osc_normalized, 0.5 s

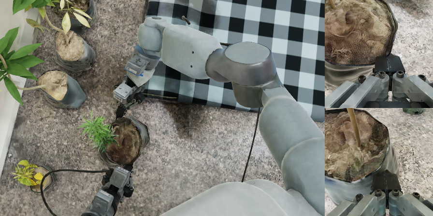R 399 7 82, -39 65 -65, 86 51 0, 0. L 264 25 82, 45 -61 -65, -80 -60 1, 0. Camera 115 4 1329, 20 -10 -97, -47 -88 0

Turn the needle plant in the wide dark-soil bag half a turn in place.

[-0.073, -0.091, 0.004, 0.012, -0.001, -0.069, 1.00, 0.079, 0.073, -0.004, 0.003, 0.001, -0.037, 1.00]
